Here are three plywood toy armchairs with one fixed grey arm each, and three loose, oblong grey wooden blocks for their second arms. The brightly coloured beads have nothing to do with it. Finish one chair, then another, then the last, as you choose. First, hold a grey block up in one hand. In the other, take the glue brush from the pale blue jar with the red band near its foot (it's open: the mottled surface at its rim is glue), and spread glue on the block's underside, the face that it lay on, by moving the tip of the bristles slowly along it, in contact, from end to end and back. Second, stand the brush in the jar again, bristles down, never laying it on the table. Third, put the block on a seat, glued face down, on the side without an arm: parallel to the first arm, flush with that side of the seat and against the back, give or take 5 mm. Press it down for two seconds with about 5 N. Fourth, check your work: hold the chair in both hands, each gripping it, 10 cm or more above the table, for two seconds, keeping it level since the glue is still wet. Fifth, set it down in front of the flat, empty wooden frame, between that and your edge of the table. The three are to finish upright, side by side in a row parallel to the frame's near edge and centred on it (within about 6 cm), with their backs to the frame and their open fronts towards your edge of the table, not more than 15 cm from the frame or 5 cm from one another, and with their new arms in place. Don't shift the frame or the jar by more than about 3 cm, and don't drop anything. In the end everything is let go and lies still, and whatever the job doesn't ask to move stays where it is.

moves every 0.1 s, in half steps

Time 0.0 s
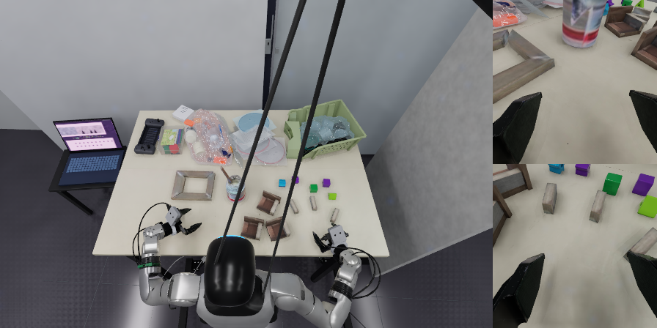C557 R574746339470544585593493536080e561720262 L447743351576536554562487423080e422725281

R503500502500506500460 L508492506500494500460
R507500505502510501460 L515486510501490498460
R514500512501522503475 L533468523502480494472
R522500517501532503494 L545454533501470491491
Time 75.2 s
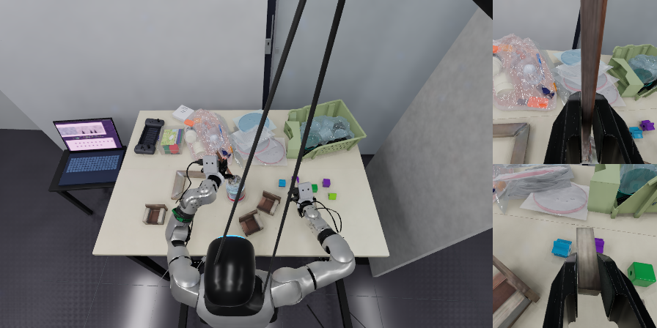C557 R551731380485535592598496517017e568695298 L480691387526527593595477480007e440704322

R501418569507528505490 L494406498503506495493
R506422562506528509490 L494420498507508493493
R504424554506526516490 L496438499515514489493
R503424548506526519490e478504536 L498446499523520487493
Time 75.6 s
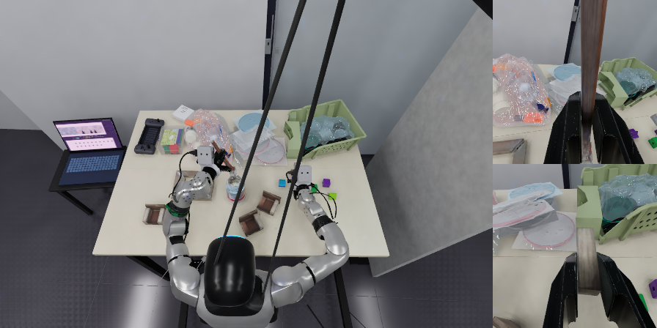C557 R551718391499532595600502501017e565693305 L479678387534519592592474472007e440696323

R499428540506524526490e479506531 L496452499529522486493
R498426535507522529490 L496454499535522485493
R500428529506520533490 L496456499536524483493
R492432526506518538490 L496454499538524483493
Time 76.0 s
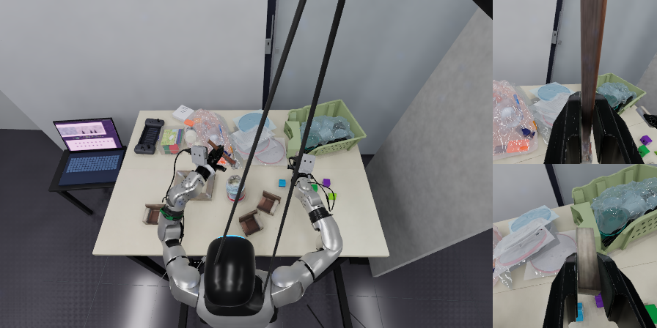C557 R551708396506530595598517488017e561693309 L479673387546502589586473456007e436699321

R490438522505516539490 L494452498538524483493
R486440520503516541490e471508529 L492454497538524483493
R483442518503514541490e471510529 L488456499538524483493
R484442513503512541490 L488458499540524481493
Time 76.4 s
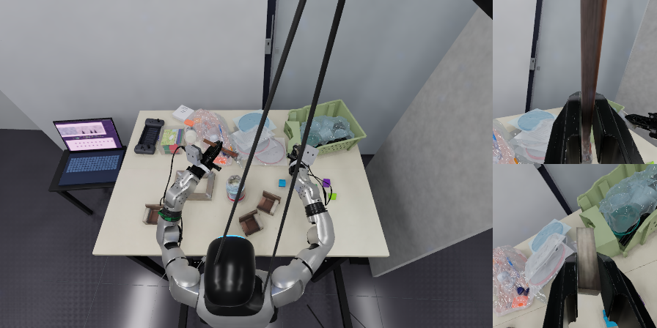C557 R549699400509531595587544477017e556694314 L478666387560475576573477436007e434703319

R490446510503512538490 L488460499538524480493
R474450509501506542490 L491462499537524482493
R468456507500502543490 L488464499536522483493
R467460506498500542490e466498525 L489464498536522483493
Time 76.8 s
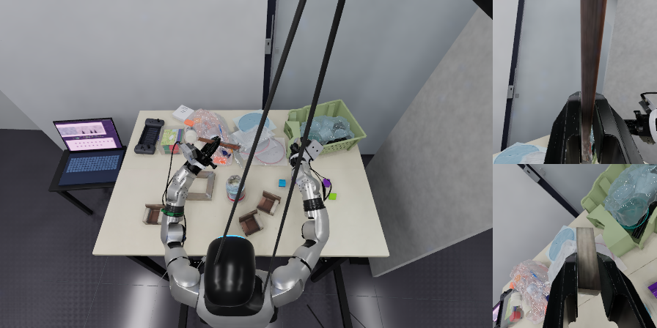C557 R547693401508534594574561472017e553692317 L477662387566456561561484423007e437705320

R461464505496498541490e464498524 L489470498526516486493
R463462501496496541490 L491478499518512491493
R465464498497496539490 L497484498511506495493
R455472496496490541490 L499488497505502496493
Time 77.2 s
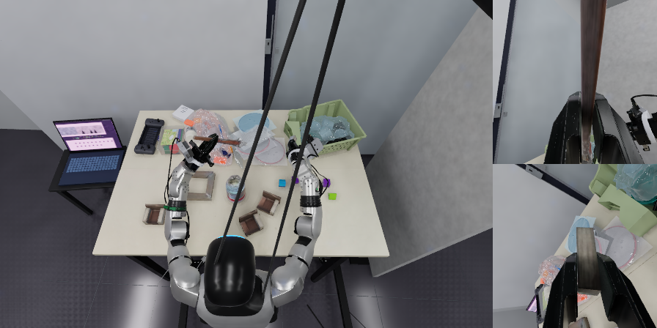C557 R541689402497539592552579468017e548692321 L476658387567445550554490417007e440703322

R448472494496486541490 L502490497
R451468493499486540490 L502490497
R451468491502484540490 L502492497
R451468491502484540490 L502492497
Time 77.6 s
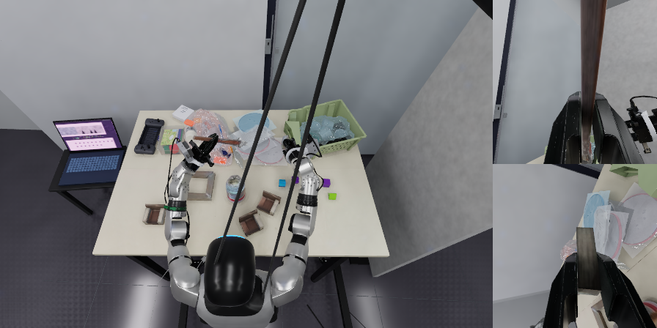C557 R536687401483539590534588468017e544693322 L476658387567444550554491416007e440703322

R453468487503484538490 L501492498
R453472487503482538490 L502492497
R452468485507482539490 L502492497
R454472483508482537490 L502492497
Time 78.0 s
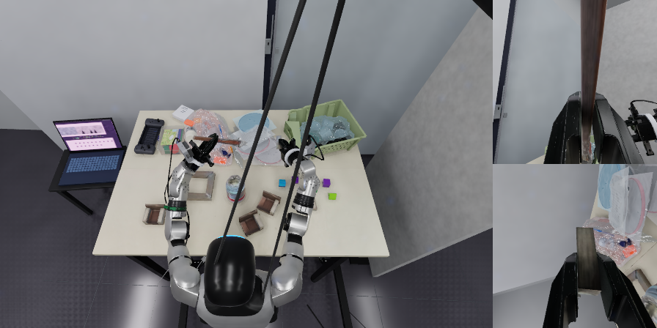C557 R528685399464532588508595469017e539696324 L476658387567444550554491416007e440703322

R455470481510482536490 L502492497
R459470479510482536490 L502492497
R459470479511480537490 L502492497
R459472479511482537490 L502492497
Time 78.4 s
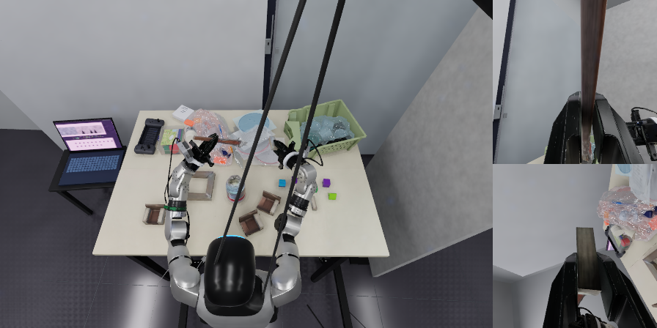C557 R523683396449518584485594471017e533700325 L476658387567444549554491416007e440703322

R460472480511482534490 L502492497
R462470481512484528490 L502492497
R468470483511486520490 L502492497
R467472485511488512490 L502494497
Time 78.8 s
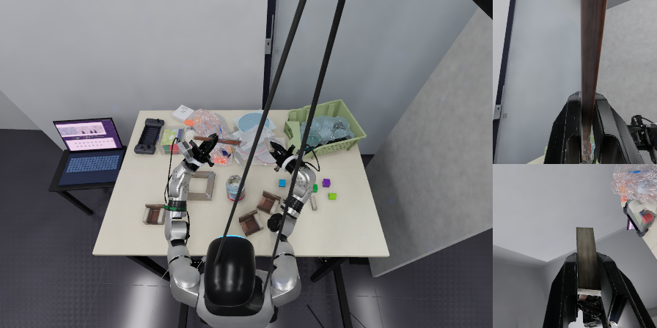C557 R519682394442506581469590471017e528702325 L476658387567444549554491416007e440703322

R469472486511490512490 L501494498
R464472485511488512490 L501494498
R467472487510490510490 L501494498
R469474489511490505490 L501494498
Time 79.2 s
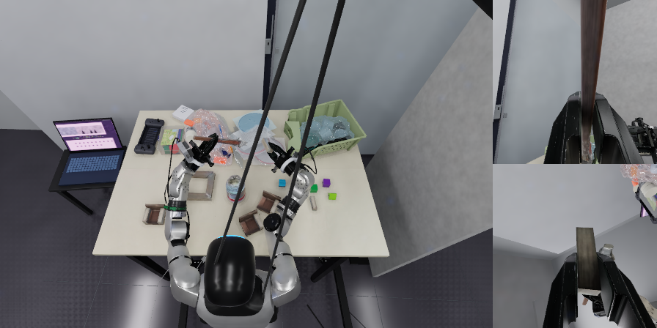C557 R517681392438496579458586471017e524702325 L476658387567444550554491416007e440703322

R469474489509490504490 L501492498
R471474490510492500490 L501492498
R472478491508494496490 L501494498
R474478492508494491490 L501494498
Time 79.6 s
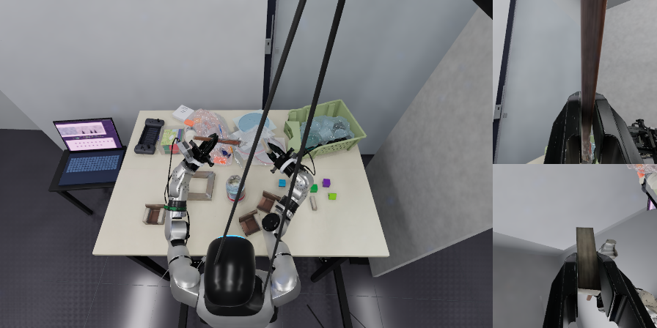C557 R516680392437492578454584471017e522702325 L476658387567444550554491416007e440703322

R474478492508494491490 L501492498
R475476495508494491490 L501492498
R475476495508494491490 L501494498
R475476495508494488490 L501492498
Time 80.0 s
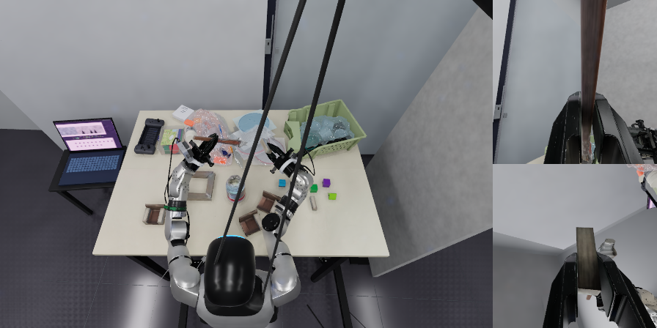C557 R516680391437492577454584471017e522702325 L476658387567444550554491416007e440703322

R477476494510496490490 L501492498
R477476494510496490490 L501494498
R476476493510496490490 L501492498
R476478493507496490490 L501492498
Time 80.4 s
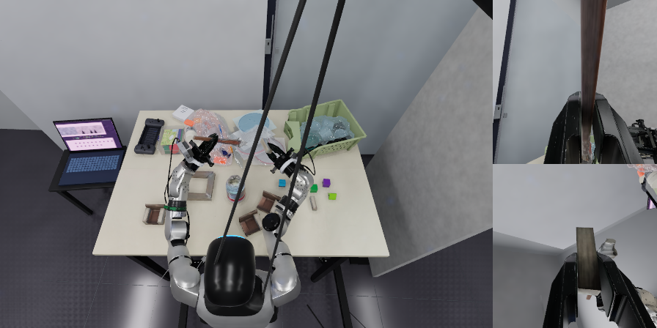C557 R516680391437492577454584472017e523702325 L476658387567444550554491417007e440703322

R475478495507496490490 L501494498
R473478494507494490490 L501492498
R473478494507494490490 L501492498
R473478494507494490490 L501494498
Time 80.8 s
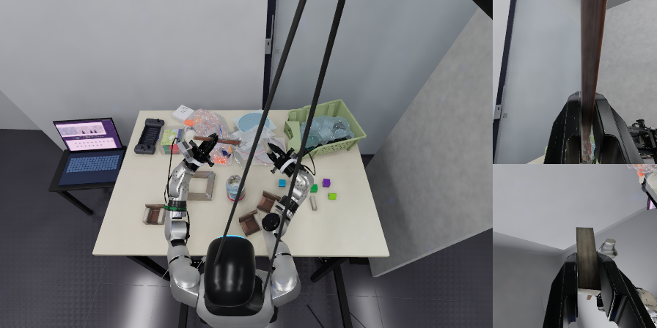C557 R517680391437492577454584471017e522702325 L476658387567444550554491417007e440703322

R475478495508494491490 L501492498
R475478495510496490490 L501492498
R475476495510496490490 L501494498
R477476494508496491490 L501494498
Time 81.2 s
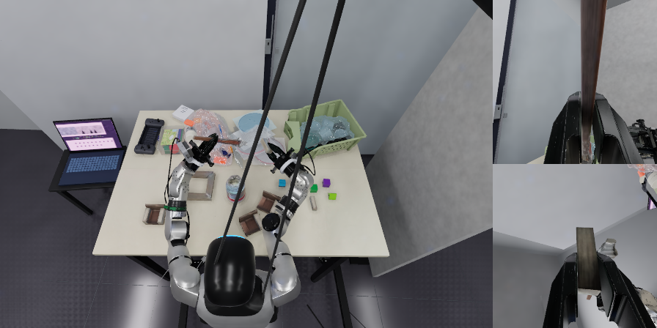C557 R516680391437492577454584472017e522702325 L476658387567444550554491417007e440703322

R475478495507494490490 L501492498
R475478495507494490490 L502492497
R475478495507496490490 L501494498
R476478493508496491490 L502494497
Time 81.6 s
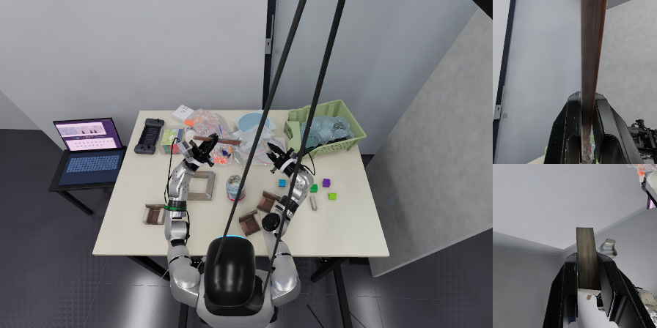C557 R516680391437492577454584471017e522702325 L476658387567444549554491416007e440703322

R476478493510496490490 L501494498
R475478495508494488490 L501494498
R475478495507494490490 L501494498
R475480495507494490490 L501494498
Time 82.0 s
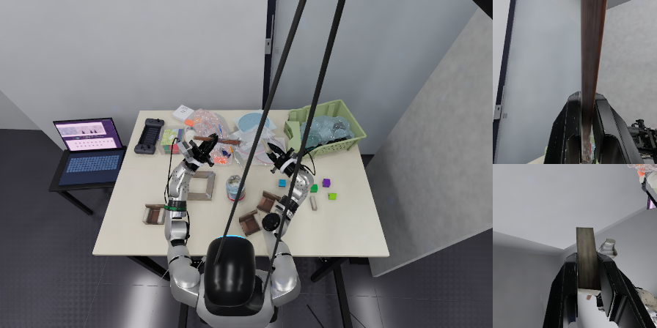C557 R516680391437492577454584471017e523702325 L476658387567444549554491416007e440703322

R475478495507496490490 L501494498
R475478495507496490490 L501494498
R475478495507496490490 L501494498
R473478494508494488490 L501496498
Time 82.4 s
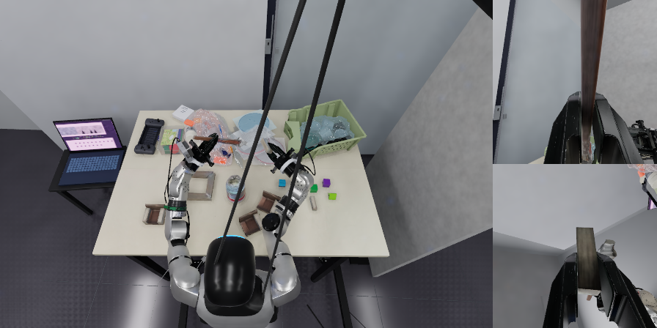C557 R516680391437492577454584472017e522701325 L476658387567444549554491416007e440703322

R473478494508494488490
R479484495506496492490
R483486496505496493490
R483486496505496493490
R483486496505498493490
R485486497506498495490
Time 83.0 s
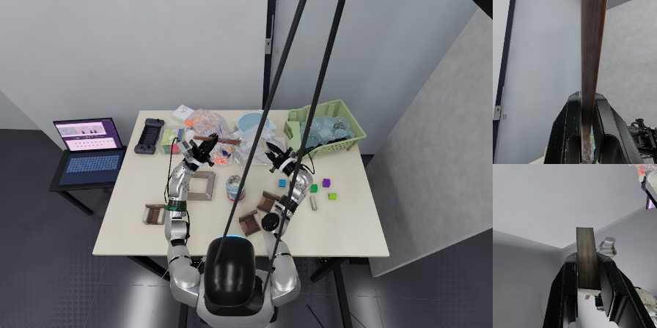C557 R515679391436492577455585472017e522701325 L476658387567444549554491416007e440703322

R485486497507498493490
R485486497506496492490
R486488495505496493490
R486488495505498493490
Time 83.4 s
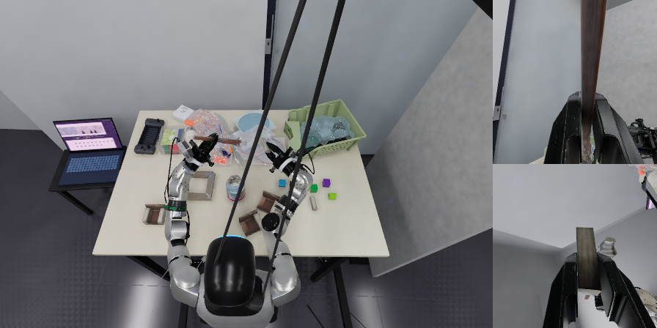C557 R515679391436492577456585472017e522701325 L476657387567444549554491416007e440703322

R486486495505498493490
R485486497505498493490
R485488497505496493490
R485488497505496493490
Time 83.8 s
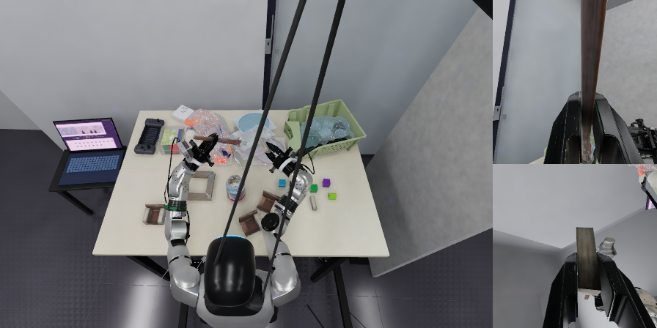C557 R515679391436492577456585472017e522701325 L476657387567444549554491416007e440703322

R485486497506496495490
R488486497506498495490
R488484497506498495490
R488486497506498495490
R488486497506498495490
R488486497506498495490
R487486494505498493490 L509492501500504500493
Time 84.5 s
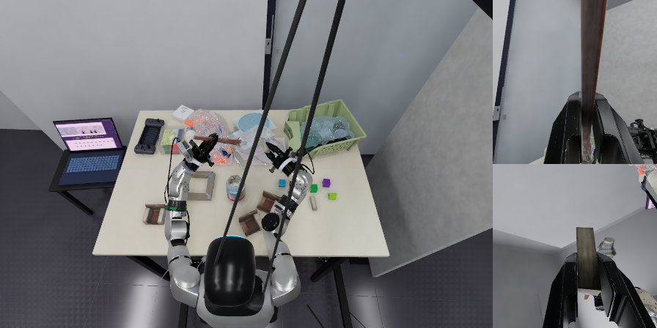C557 R515679391436492577456585472017e522701325 L476657387567444549554491416007e441702323

R487486494505498493490 L516486501498506499493
R487486494505498493490 L529480508494510498493
R486486493505496496490 L539478510491514496493
R486486493505496496490e483478503 L541486514492512497493
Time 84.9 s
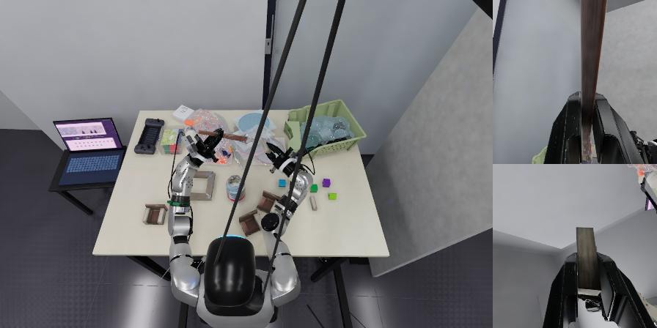C557 R515679391436492577456585472017e522701325 L482651387568442545548489413007e444698325

R486486493505496496490e483476503 L538502516491508499493
R488492497505498493490 L530514513494502501493
R488498499503498492490 L526518508
R484492501503498492490 L518514502
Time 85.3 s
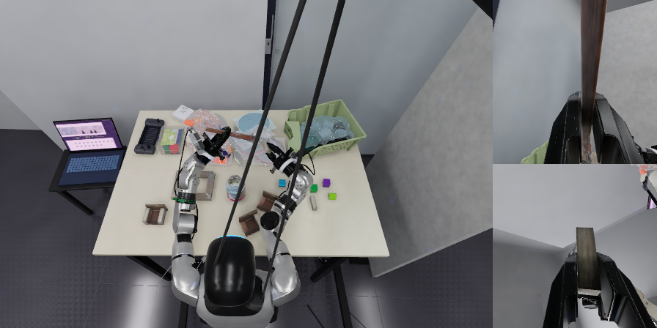C557 R516679391437491577455585473017e520698325 L487651388569442544545486412007e448697326

R481490504505496493490 L513514499
R478490507505496493490e495476504 L512512493
R478490507505496493490e495474504 L514510490
R478490507505496493490 L514510490498502506493
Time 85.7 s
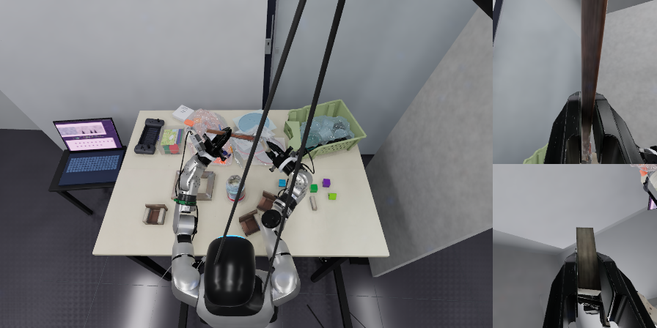C557 R515679392437491577455585472017e521696326 L488651387568442545547486413007e448698326

R477492506506496492490 L514512490497504505493
R477488506506496492490 L510510490
R477486506506496492490 L511510488
R476488507506494492490 L512510489
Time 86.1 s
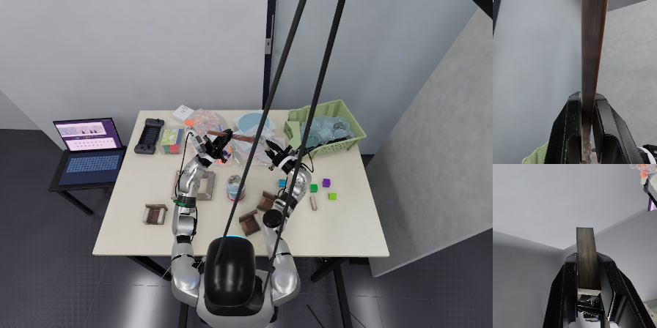C557 R515679394437491577455585473017e521696326 L488651386568442545547487413007e447700325

R476488507506494492490 L512510489
R474490506505494493490 L511510491
R474490506505496493490 L510510490
R474492506503496492490 L511510488
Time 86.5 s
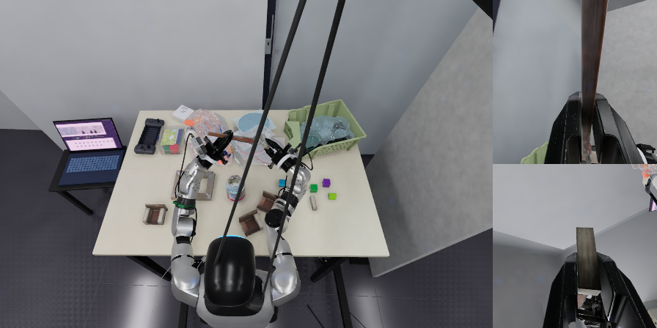C557 R514679396437491577454585473017e523696326 L489651384568442545547487413007e446701325

R476492507504494491490 L511510488
R476492507506494492490 L511508488
R474492506505494493490 L510508490
R473492504505494493490 L507510493
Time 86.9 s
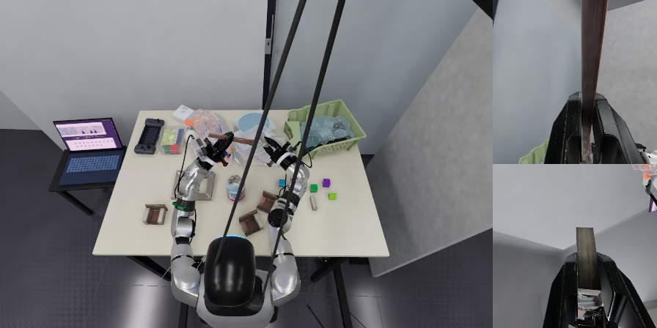C557 R514679398437491577455585473017e526695326 L489650382568443545546487412007e445702324

R476494500503496492490 L507510493
R479492495503496492490 L504512501
R481490492505496493490 L505512506
R482490488505494493490 L504514512
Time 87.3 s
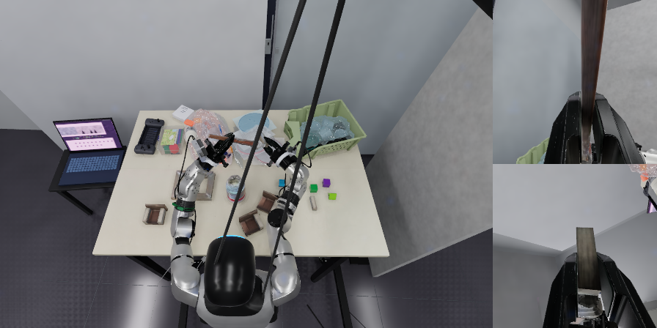C557 R513680398437492578456585473017e526695326 L490651381569443544546487412007e445702324

R484486484506494495490 L501514516
R482484483506494495490 L500514517
R482484483506494495490 L500514517
R484482482506494495490 L499514519
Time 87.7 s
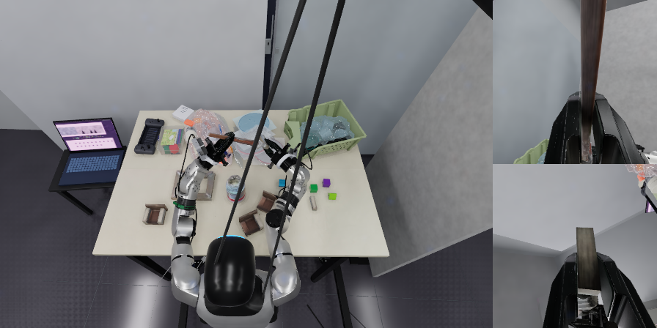C557 R514681396437493577456585471017e524696326 L490651382570442543543487411007e446701325

R485478483508494496490 L499514519
R485476483508496496490 L496514519
R484476484508496496490 L498514518
R485478483508496496490 L498514518
